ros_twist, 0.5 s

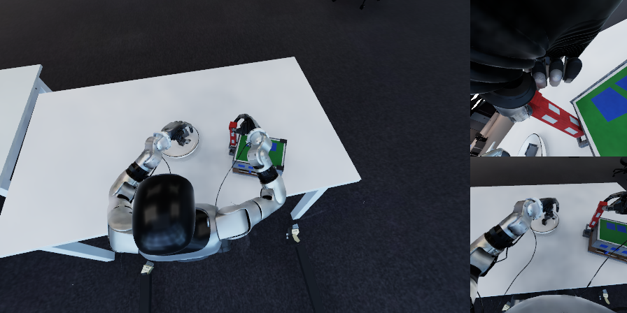R 358 -187 181, 31 77 -56, -92 39 3, 25, tips -12 -79 133, -12 -116 131, 0 -81 80, 14 -82 76, 29 -85 72. L 382 -15 119, 2 -54 -84, 96 -24 17, 30, tips -7 71 134, -10 114 132, 0 80 80, 14 84 74, 31 84 74. Camera -142 -125 831, 50 -6 -87, -14 -99 0

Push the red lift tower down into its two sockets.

right_twist: {linear: {x: 0.000, y: 0.001, z: -0.017}, angular: {x: 0.00, y: 0.00, z: 0.00}}
right_gripper: {position: 0.000}
right_thumb: {thumb_x: 0.000, thumb_y: 0.000, thumb_z: 0.000}
right_index: {index_x: 0.000, index_y: 0.000, index_z: 0.000}
right_middle: {middle_x: 0.000, middle_y: 0.000, middle_z: 0.000}
right_ring: {ring_x: 0.000, ring_y: 0.000, ring_z: 0.000}
right_little: {little_x: 0.000, little_y: 0.000, little_z: 0.000}
left_twist: {linear: {x: 0.000, y: 0.000, z: 0.000}, angular: {x: 0.00, y: 0.00, z: 0.00}}
left_gripper: {position: 0.032}
left_thumb: {thumb_x: 0.000, thumb_y: 0.000, thumb_z: 0.000}
left_index: {index_x: 0.000, index_y: 0.000, index_z: 0.000}
left_middle: {middle_x: 0.000, middle_y: 0.000, middle_z: 0.000}
left_ring: {ring_x: 0.000, ring_y: 0.000, ring_z: 0.000}
left_little: {little_x: 0.000, little_y: 0.000, little_z: 0.000}
